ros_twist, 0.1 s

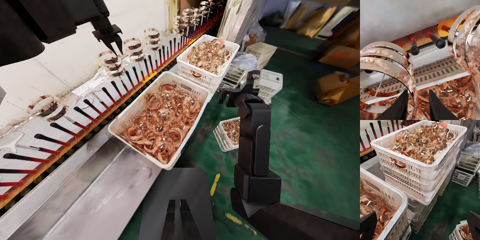R 556 -226 412, 94 1 -35, 1 -100 1, 99. L 751 309 449, 8 -4 -100, 62 -78 8, 23. Base. Camera 219 23 730, 49 -4 -87, -1 -100 4

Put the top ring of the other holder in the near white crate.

right_twist: {linear: {x: 0.000, y: 0.000, z: 0.000}, angular: {x: 0.00, y: 0.00, z: 0.00}}
right_gripper: {position: 0.099}
left_twist: {linear: {x: -0.002, y: 0.002, z: -0.015}, angular: {x: 0.03, y: 0.00, z: 0.01}}
left_gripper: {position: 0.024}
cmd_vel: {linear: {x: 0.000, y: 0.000}, angular: {z: 0.00}}
